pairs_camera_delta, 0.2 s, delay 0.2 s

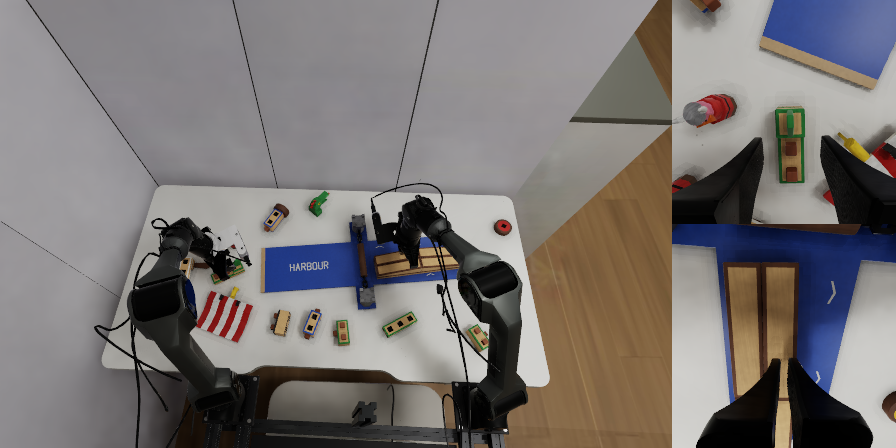R 192 74 1108, 0 47 88, -13 -88 46, 6. L -304 103 1093, 23 37 90, 45 78 -43, 45. Camera 1089, 0 -48 -88

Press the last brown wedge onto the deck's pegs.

R: position x=+13 y=+9 z=+11 rotation rx=-0.8 ry=+0.3 rz=-0.5 grip=-1 | L: position x=+0 y=+0 z=+0 grip=+1
